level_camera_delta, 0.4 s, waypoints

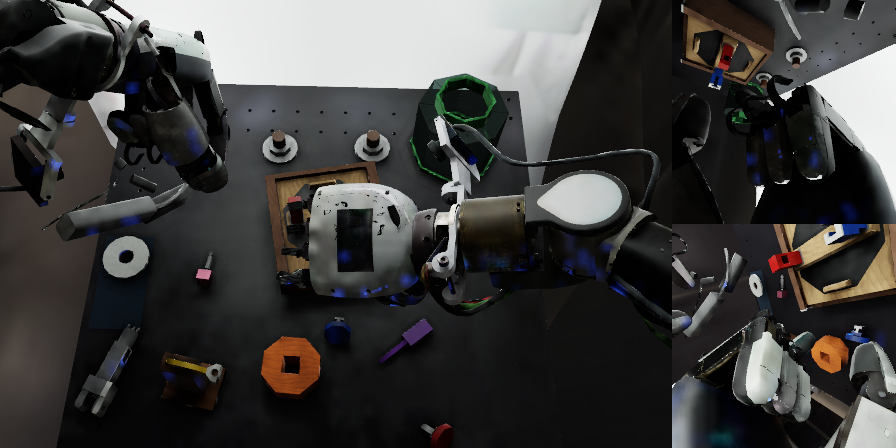R 11 614 257, -20 93 -31, 98 18 -12, 38, tips 39 103 68, 42 39 73, 23 74 2, 36 73 -13, 47 71 -29. L -109 529 333, 72 61 -33, -8 55 83, 24, tips 34 -96 76, 32 -45 78, 25 -73 17, 41 -70 5, 56 -67 -8. Camera 701, 0 89 46, 100 0 0

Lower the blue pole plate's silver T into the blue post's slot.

R491537475462509493506t500499500i500501500 L500500500500500500503t500500500i500499500
